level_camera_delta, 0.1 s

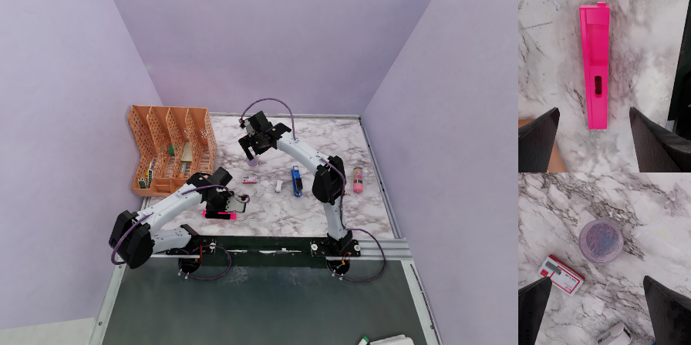R -3 799 575, -38 82 43, 77 2 64, 84. L -158 872 318, 25 97 -1, -11 1 -99, 63. Camera 939, 2 86 50, 100 -2 0

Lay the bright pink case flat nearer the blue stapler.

R495525508498503495500 L502500500500500499499
